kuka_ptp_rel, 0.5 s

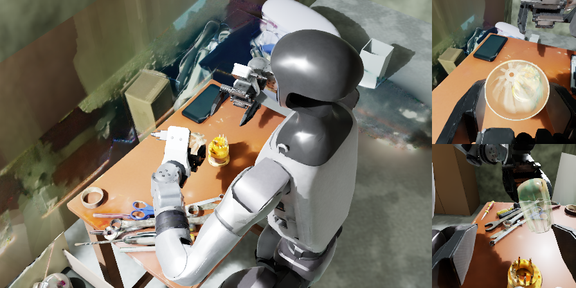R joints -47 -54 66 37 79 -32 90, 240 -97 146, -17 98 -8, 98 17 -4, 72. L joints -24 54 -28 -22 -45 21 -29, 258 14 136, 32 -89 -31, -94 -34 2, 52. Camera -278 606 1049, 41 -52 -75, -79 -61 -1

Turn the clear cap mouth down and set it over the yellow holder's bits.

R: PTP_REL {A1 -3.21, A2 0.72, A3 2.10, A4 -1.40, A5 1.61, A6 1.19, A7 1.29}
R: GRIP(72.3)
L: PTP_REL {A1 11.96, A2 -3.73, A3 2.48, A4 1.87, A5 3.00, A6 -17.32, A7 -4.00}
L: GRIP(40.9)
